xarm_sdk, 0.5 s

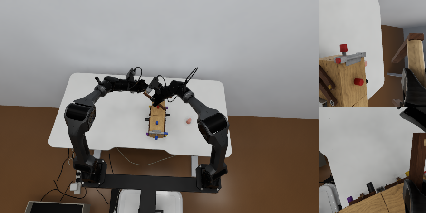R 374 15 298, 15 57 -81, 91 -39 -11, 8. L 435 43 313, 25 -85 -47, -7 -50 86, 16. Camera -146 -27 1200, 47 0 -89, 5 -100 2
right.set_servo_cartesian([374.1, 14.5, 297.6, -172.0, -35.4, 62.0])
right.set_gripper_position(66)
left.set_servo_cartesian([435.5, 42.6, 312.5, 118.5, -10.9, 10.8])
left.set_gripper_position(134)

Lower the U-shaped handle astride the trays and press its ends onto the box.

right.set_servo_cartesian([374.3, 14.6, 297.7, -172.0, -35.4, 62.5])
right.set_gripper_position(177)
left.set_gripper_position(0)
